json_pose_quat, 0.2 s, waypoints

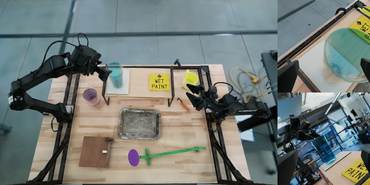R 74 -251 264, 44 84 31, 82 -25 -51, 81. L 175 172 322, 48 -55 -68, -69 -72 9, 81. Camera -300 -7 1038, 42 1 -91, 0 -100 -1
{"right": {"position": [0.074, -0.251, 0.264], "rotation": [0.594, -0.569, -0.151, -0.548], "gripper": 0.081}, "left": {"position": [0.175, 0.172, 0.322], "rotation": [0.188, 0.857, -0.324, 0.354], "gripper": 0.081}}

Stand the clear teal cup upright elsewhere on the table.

{"left": {"position": [0.178, 0.168, 0.321], "rotation": [0.188, 0.856, -0.325, 0.354], "gripper": 0.041}}
